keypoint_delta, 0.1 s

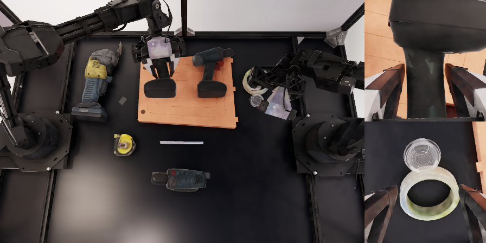R 247 714 294, -8 99 7, -96 -10 28, 60. L -66 689 342, 8 87 -49, -98 -2 -21, 39. Camera 819, -1 96 27, 100 1 0

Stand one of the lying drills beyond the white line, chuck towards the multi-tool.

R500500500505501498496500501 L501497498538502508462500492
